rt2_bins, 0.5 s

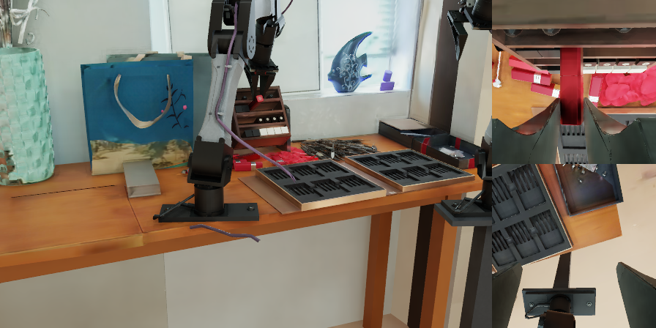R 273 -354 304, 48 0 -87, -2 -100 -1, 87. L 395 186 184, 30 17 -94, 30 -95 -7, 20. Camera -1015 268 444, 95 -3 -31, -4 -100 0

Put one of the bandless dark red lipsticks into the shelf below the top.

0 128 128 128 128 128 128 0 135 130 123 128 128 128 205
